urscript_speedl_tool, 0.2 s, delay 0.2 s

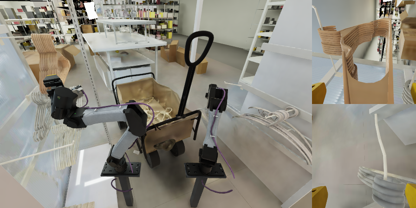R 492 633 1006, 45 61 65, 26 61 -75, 79. L -461 274 583, -44 -26 86, -10 97 24, 87. Camera 1053, 0 55 84, 100 1 0

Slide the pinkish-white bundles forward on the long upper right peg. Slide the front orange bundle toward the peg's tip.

speedl(in_tool([0.086, 0.023, -0.105, -0.06, 0.04, -0.06]), a=5) # right
rq_move(36) # right
speedl(in_tool([0.000, 0.000, 0.000, 0.00, 0.00, 0.00]), a=5) # left
rq_move(13) # left
